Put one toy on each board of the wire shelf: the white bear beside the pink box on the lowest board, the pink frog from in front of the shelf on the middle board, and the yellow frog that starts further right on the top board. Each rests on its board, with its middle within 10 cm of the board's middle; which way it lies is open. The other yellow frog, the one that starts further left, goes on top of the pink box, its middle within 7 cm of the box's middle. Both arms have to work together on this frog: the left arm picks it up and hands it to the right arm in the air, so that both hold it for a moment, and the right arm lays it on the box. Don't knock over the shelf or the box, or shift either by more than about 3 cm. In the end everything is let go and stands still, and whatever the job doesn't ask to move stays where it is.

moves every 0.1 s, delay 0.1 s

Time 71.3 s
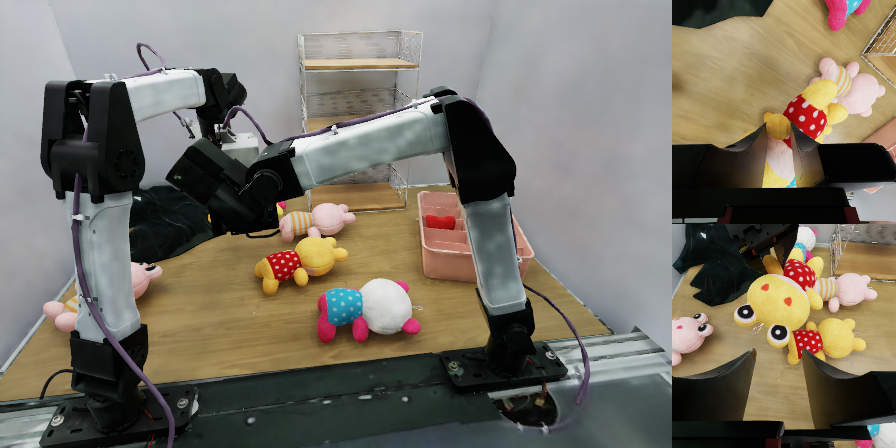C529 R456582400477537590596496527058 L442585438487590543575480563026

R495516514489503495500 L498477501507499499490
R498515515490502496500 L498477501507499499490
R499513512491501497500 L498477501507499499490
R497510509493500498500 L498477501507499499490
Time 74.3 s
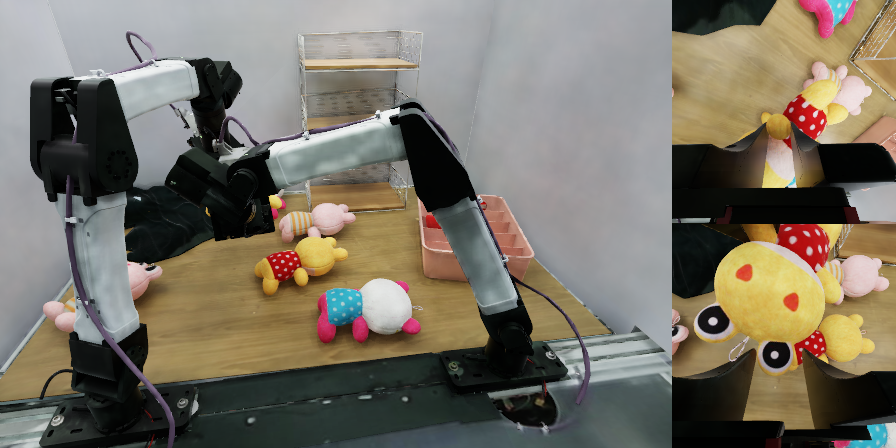C529 R454591410484549586597493523058 L441579438487587548574476563025

hold
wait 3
R501502500
hold
hold
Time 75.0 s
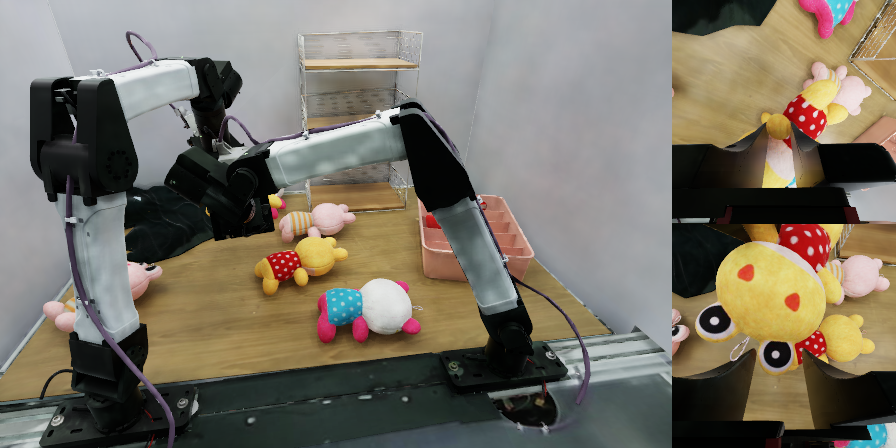C529 R454591410483549586597492523058 L441579438487587548574476563025

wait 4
R500496501501500501500
R500492502502500502500
R500487503503500502500
R499482504503500503500
R499482504503501503500
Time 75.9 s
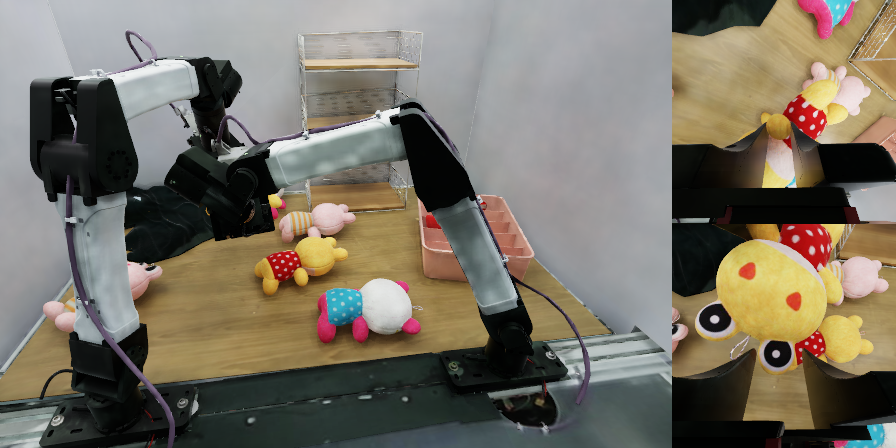C529 R454591410483549586597491524058 L441579439487587548574476563025

R499483504503501504500
R499483504502501505500
R500486503502501504500
R500486503502502504500
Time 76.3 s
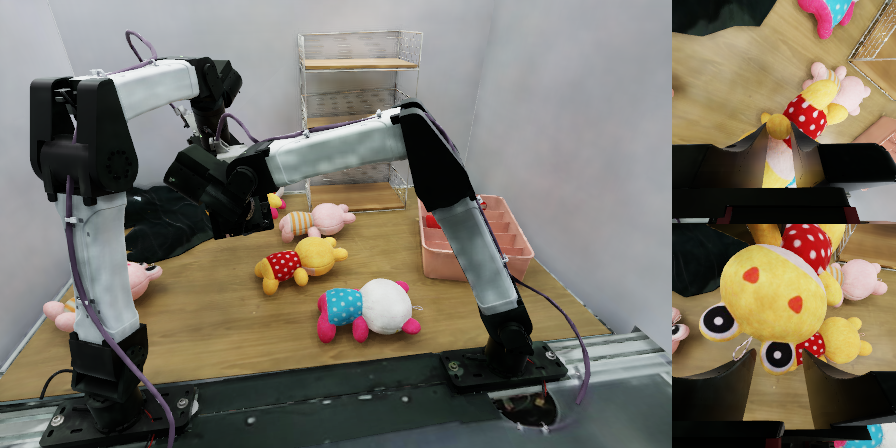C529 R453590410483549586596491525058 L441579439487587548574476563025

R500486503502502504500
R500486503502501504500
R501487503502502504500
R501488503502502504500
R501487503502502504500
R501487503502502504500
R501487503502502504500
R501487503502502504500
R501487503502502504500
R501488503502501503500
R501488503502501503500
R501488503502501503500
R501488503502501503500
R501488502502501503500
R501489502502501503500
R501489502502501503500
R501489501502501503500
R501489501502501503500
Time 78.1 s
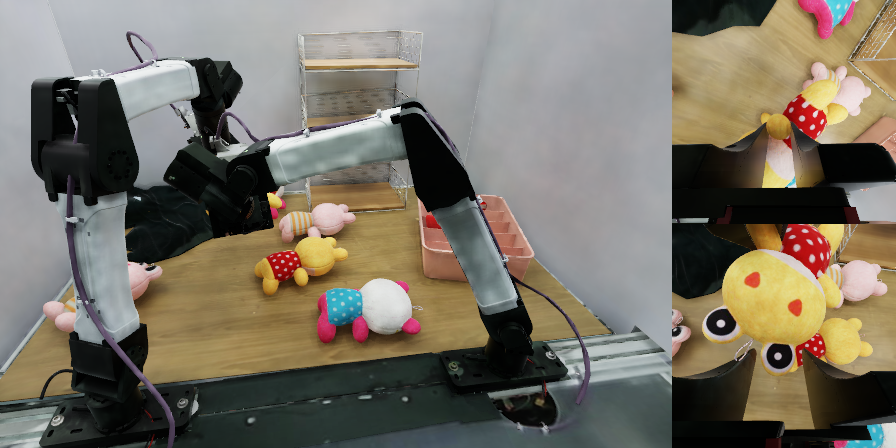C529 R453590410483548586597492524058 L441580439487587548574476563025

R501489501502501503500
R501489501502501503500
R501489501502501503460
R501490501501501503460
R501490501501501502460
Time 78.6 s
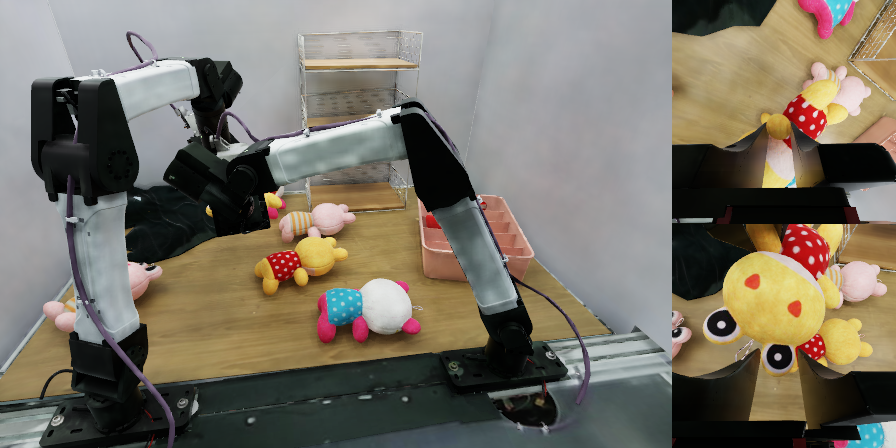C529 R453589411483548586597492524031 L441580439487587548574476563025

R501491501501501502469
R501491501501501502469
R501491501501500502469
R501491501
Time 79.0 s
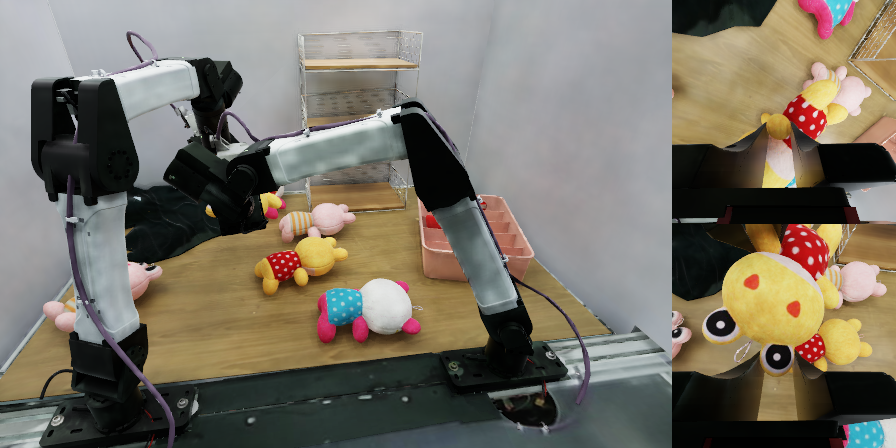C529 R453589411483548586597492524031 L441579439487587548574476563025

R501491501
R501491501
R501491501
R501491500
R501492500
R500493500
R500493500
R500493500
R500493500
R500493500
R500494500
R500494500
R500494500
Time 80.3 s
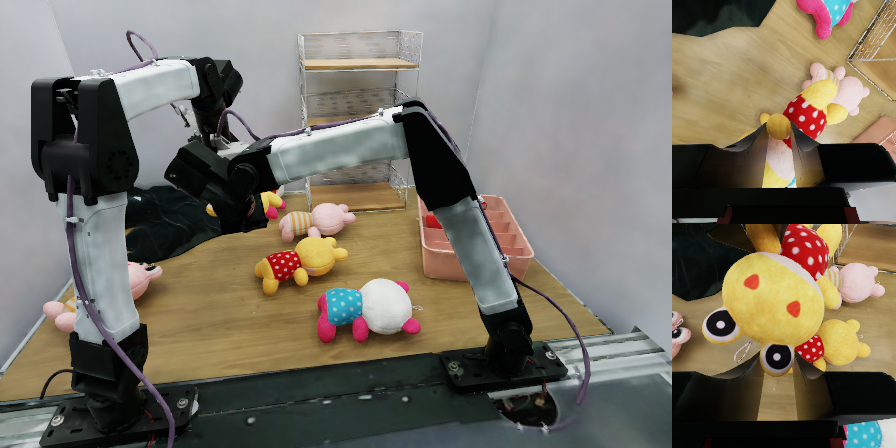C529 R454589411483548586597491524031 L442579439487587548574476563025

R499494500
R499494500
R499494500
R499495500
R499495500
R499495500 L500501499499500500540
R499495500 L499501499499500500540
R499495500 L500501499499500500540
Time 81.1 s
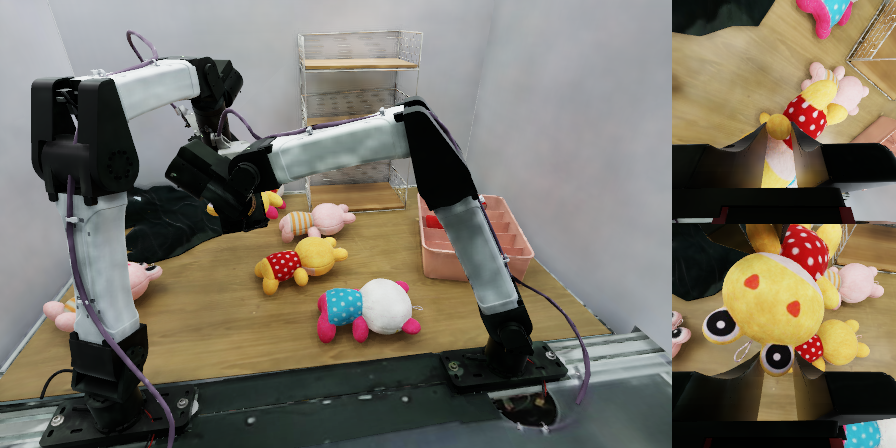C529 R454587411482547586597493524031 L442579439487587548574476563061

R498501499 L501501499499501500521
R497507499 L501501498499501500517
R496509499 L501502498499501500511
R497509499 L501502498
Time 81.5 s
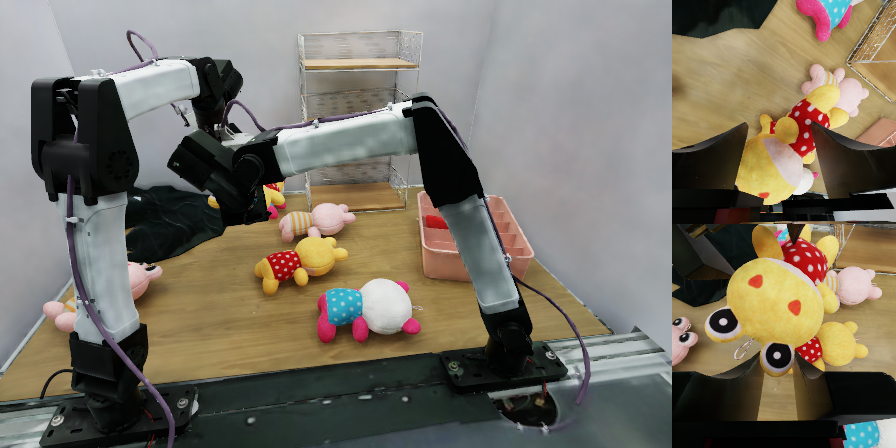C529 R454585411482546587597495523031 L442579439487586549574476563081

R497509499 L501502498
R497509499 L501502498
R498509499 L502497494
R498509499 L502492491
R498509499 L503481482
R498509499 L503470473
R498510499 L501461462499504500500
R499510499 L500455454500508501500
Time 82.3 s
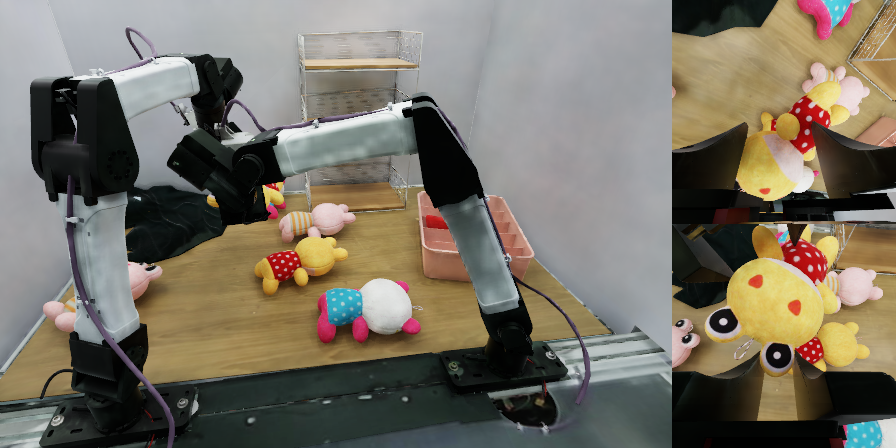C529 R454584412481545587597497523031 L442577436487587547575477563081

R500512498499500496490 L497456455502509501500
R507513500499500495490 L495460456503515502500
R512513501499500495490 L495468457504520504500
R521513504499499495490 L493478457503524506500
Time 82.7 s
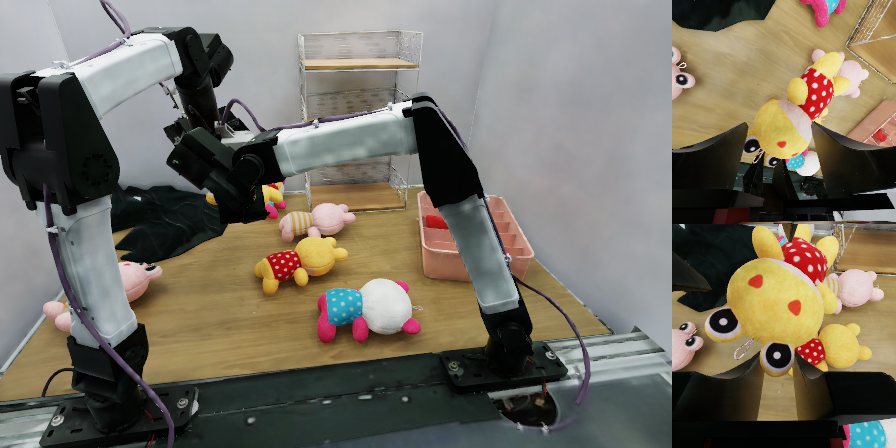C529 R454584412481544587597498523031 L441565426490585553581476554082

R527512505498499494490 L492485456503527507500
R530510508498499494490 L490488459505528508500
R529509510498499495490 L490489463506528508500
R528513508497498494490 L486490467509527509500
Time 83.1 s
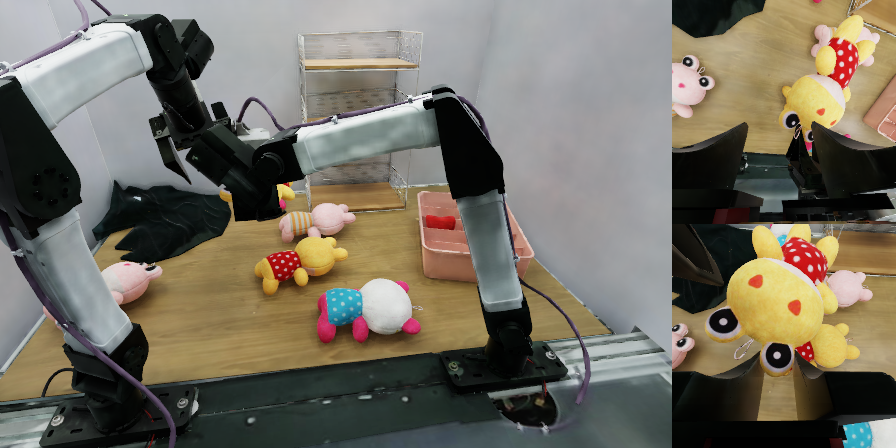C529 R462582414482543588598499521031 L438563413497583555593482532082

R527516506497498493490 L484490472510527509500
R528516506496497493490 L482493474511527510500
R530516506495497493490 L481493477512527510500
R536515507493498493490 L482494483511524510500
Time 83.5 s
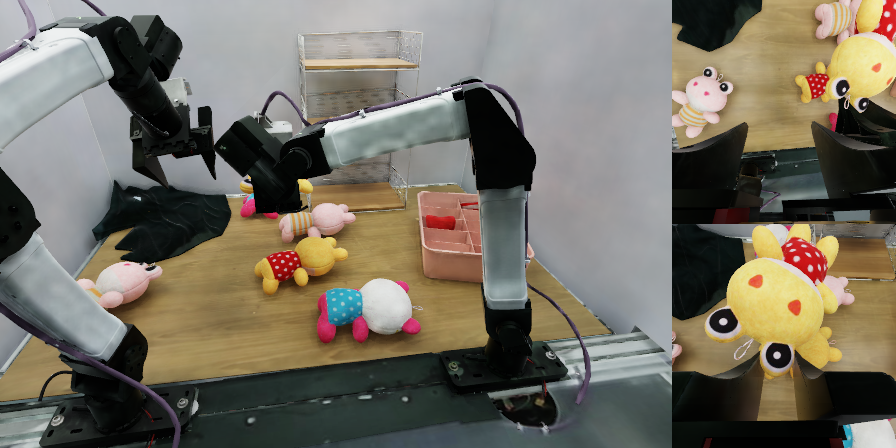C529 R472580417483542589598498519031 L431562403503579562599489510082

R539513507491498493490 L484494488511522509500
R540514506490498493490 L487494493510521508500
R542517504488498492490 L491496496508517506500
R544521503486498490490 L495496499507514505500
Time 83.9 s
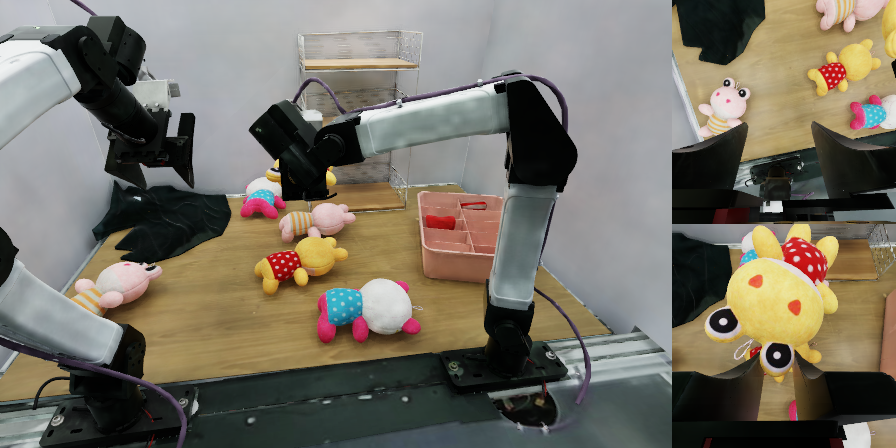C529 R485575421485543589599502515031 L425561399506575566600497493082

R545524501485498489490 L498495500506512503500
R534527498486497488490 L500495501505510502500
R535528497485497489490 L501495501505507500500
R536528497485497490490 L503495501504505499500
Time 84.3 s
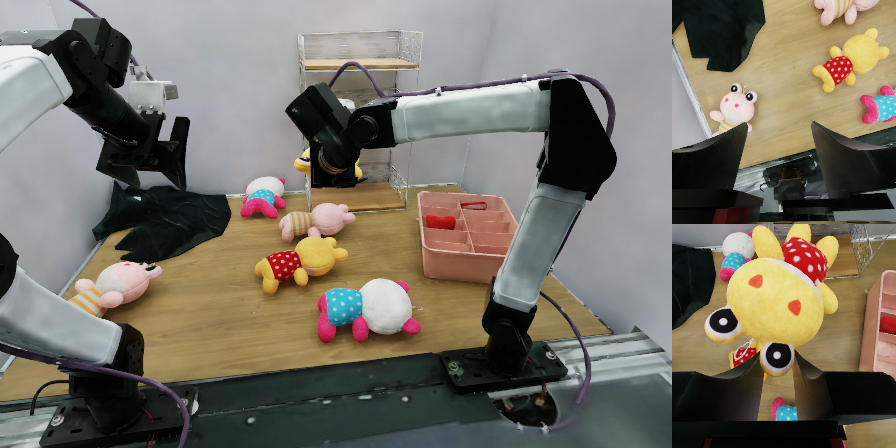C529 R497572424488547588599503512031 L423561398509573567599501486082

R543529498484498490490 L504495501504504499500
R535527497486497490490 L503494501503503499500
R533525496486496492490 L503495501503502499500
R533528496486495492490 L503495501503502498500
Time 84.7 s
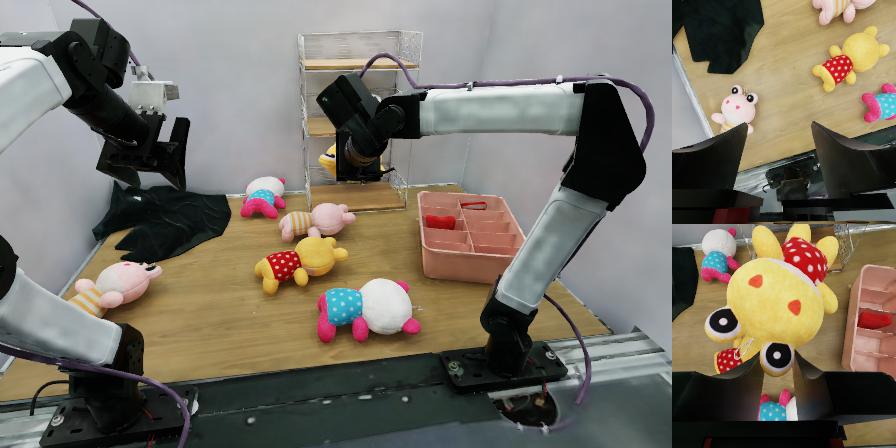C529 R509570426491550586600504508031 L423562398510573568599502484082

R540530498485496492490 L503495501503502498500
R532528496486496492490 L503495501503502498500
R530527496487495494490 L503495501503502498500
R529529496487494494490 L503495501503502498500
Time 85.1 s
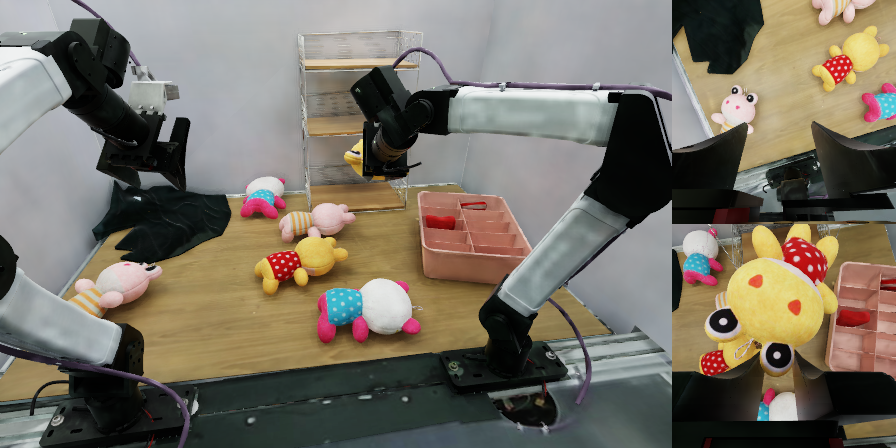C529 R522570428494553585600505504031 L424562398510573567599501484082

R536531498487494494490 L503495501503502498500
R526527498488494495490 L503495501503502499500
R524526498490493496490 L502496501
R524528498490492497490 L501498500
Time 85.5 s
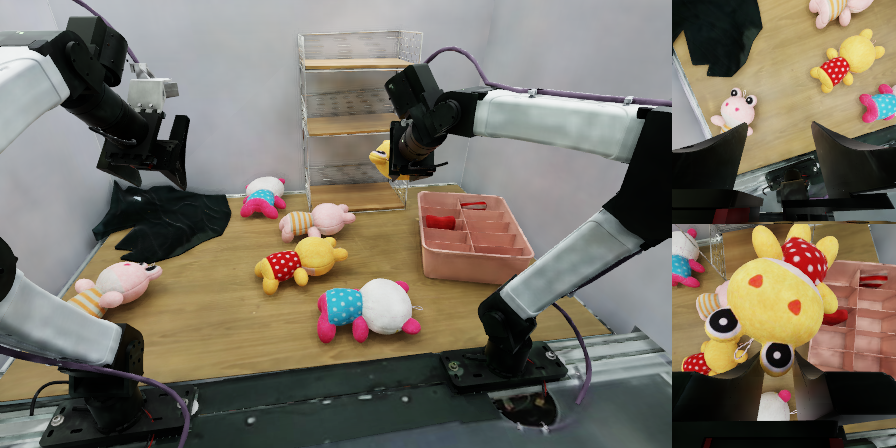C529 R535570429497554584600504501031 L424560398512571569598501483082

R532532500490493497490
R522526501491493498490
R518524503493491499490
R517525505494490500490
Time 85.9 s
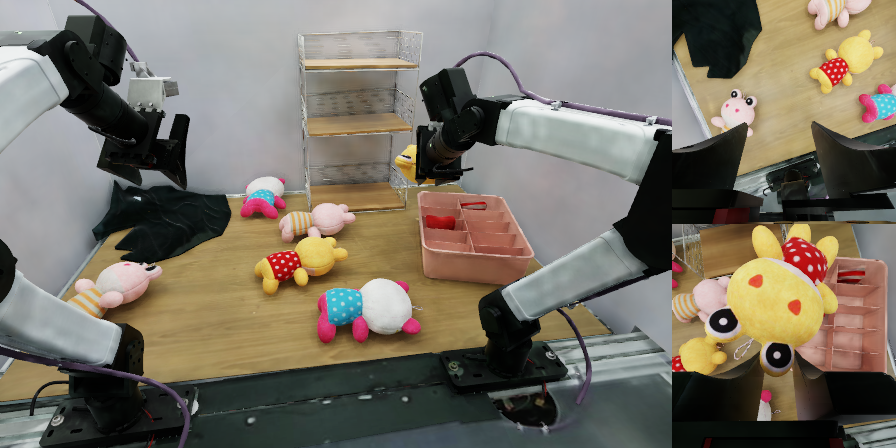C529 R548573429500556583600503498031 L424560399512571569598501482082

R526530507494491500490
R519526505494491500490
R515525506496489501490
R514527508498488501490
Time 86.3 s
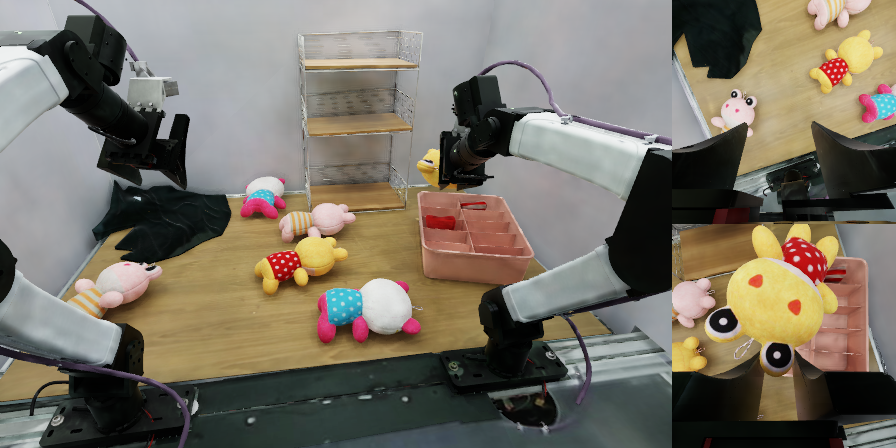C529 R560576430503555583600502496031 L424560398512571569598501482082

R523532509499490501490
R516528508498491501490
R511528510500489501490
R511530512501488500490
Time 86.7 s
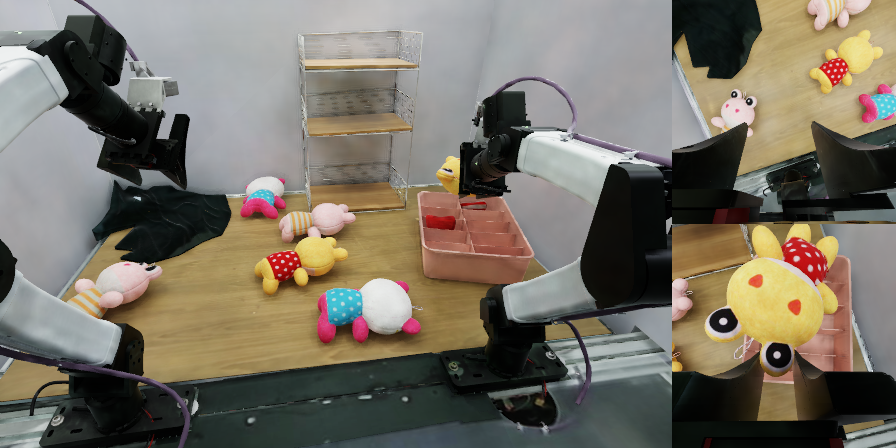C529 R572582431505553584600501493031 L424560398512571569598501482082

R518536511502489500490
R513531510501490500490
R503532510502489501490
R495532512503488501490
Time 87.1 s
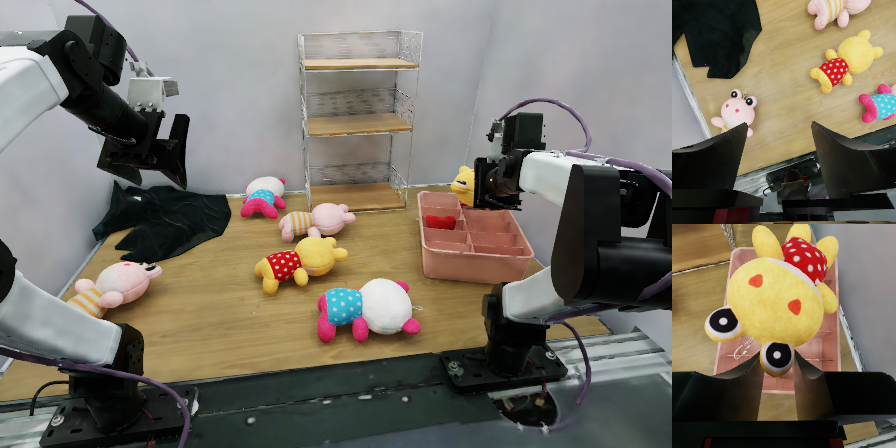C529 R581589432508551586600498492031 L424560398512571569598501482082

R495537510502490501490
R494531508500491502490
R492526508500491502490
R490523508499491503490
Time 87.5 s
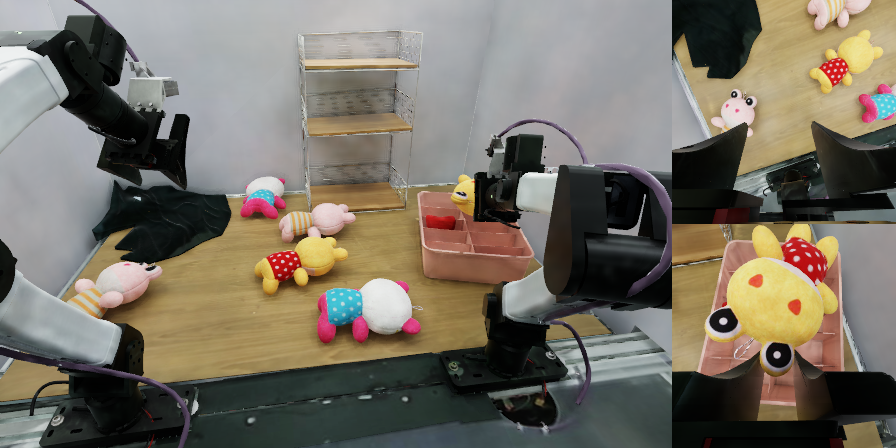C529 R582596433507547588600497494031 L424560398512571569598501482082

R490527506498492503490
R489529504496492504490
R489526503496492504490
R489524503496492504490
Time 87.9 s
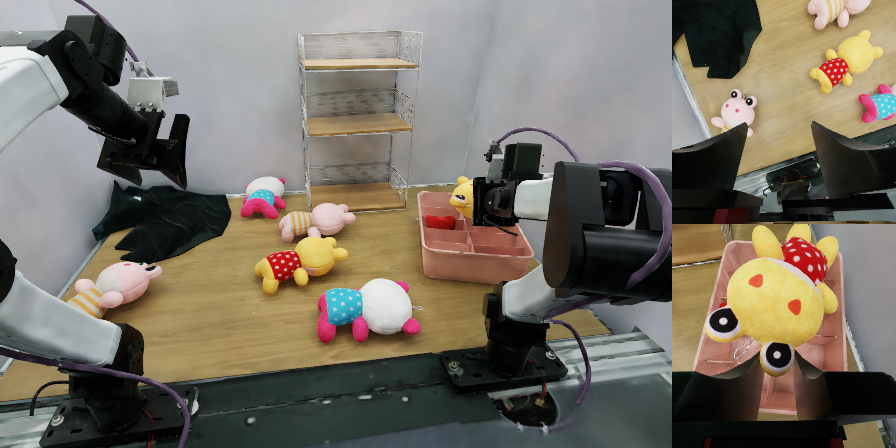C529 R582599434506546589600496495031 L424560398512571569598501482082

R489524503496492504490
R490526502495493504490
R490528501494493504490
R490525500494493504490
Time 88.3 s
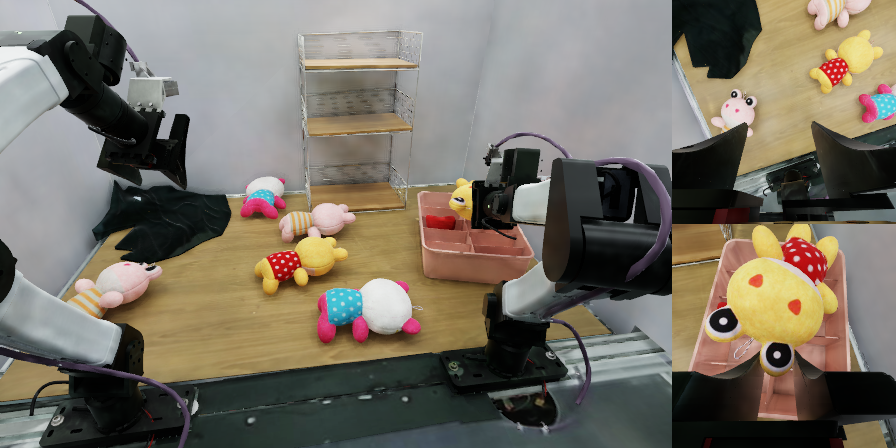C529 R582601434506545589600496495031 L424560398512571569598501482082

R489522500495493504490
R489520500495493504490
R489520500495493504490
R489520500494493504490
